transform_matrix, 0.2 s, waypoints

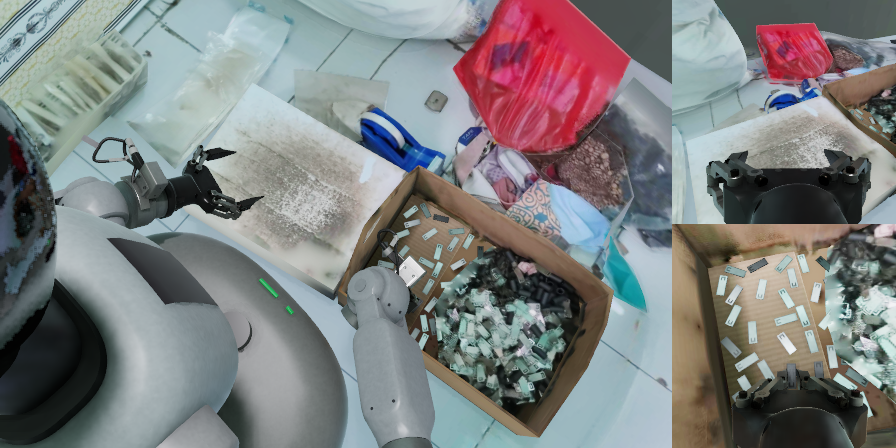R 399 -106 22, 32 1 -95, 6 -100 1, 11. L 291 211 233, 79 -12 -61, -16 -99 -1, 97. Camera 140 -198 1355, 18 20 -96, 75 -66 0
right matrix: 0.946 0.057 0.319 0.399 0.056 -0.998 0.011 -0.106 0.319 0.008 -0.948 0.022; gripper: 0.011
left matrix: 0.598 -0.161 0.785 0.291 -0.102 -0.987 -0.125 0.211 0.795 -0.005 -0.606 0.233; gripper: 0.097

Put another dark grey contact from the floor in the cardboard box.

right matrix: 0.947 0.057 0.315 0.398 0.055 -0.998 0.017 -0.106 0.316 0.001 -0.949 0.021; gripper: 0.025
